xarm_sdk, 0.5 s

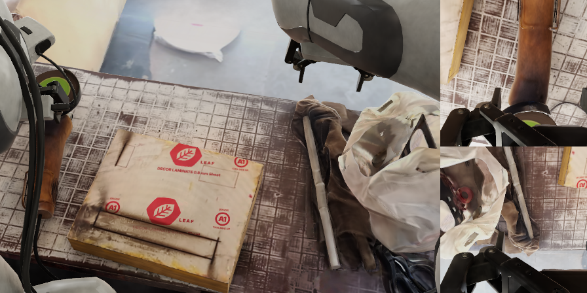R 485 -88 289, 0 0 -100, 3 100 0, 88. L 432 433 139, 8 2 -100, -23 97 0, 87. Camera -107 -12 965, 55 9 -83, 17 -99 0
right.set_servo_cartesian([485.5, -88.3, 289.0, -180.0, 0.2, 178.0])
right.set_gripper_position(850)
left.set_servo_cartesian([432.0, 433.1, 139.1, 180.0, 4.5, -166.9])
left.set_gripper_position(843)

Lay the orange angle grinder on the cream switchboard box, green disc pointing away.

right.set_servo_cartesian([485.2, -88.5, 288.9, -179.9, 0.1, 178.0])
right.set_gripper_position(846)
left.set_servo_cartesian([443.8, 437.5, 42.7, 180.1, 4.5, -167.2])
left.set_gripper_position(850)
